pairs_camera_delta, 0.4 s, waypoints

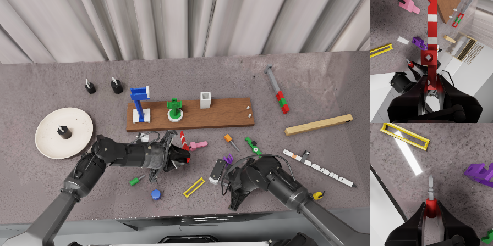R 150 197 800, -14 40 91, 43 -80 42, 15. L 1 95 707, 85 11 52, 36 -83 -42, 13. Camera 852, 0 -45 -89

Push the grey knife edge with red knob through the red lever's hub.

R: position x=-68 y=-75 z=-28 rotation rx=+11.8 ry=-24.3 rz=-4.1 grip=-15 | L: position x=+2 y=+1 z=+0 rotation rx=+0.2 ry=+0.0 rz=+0.1 grip=-13
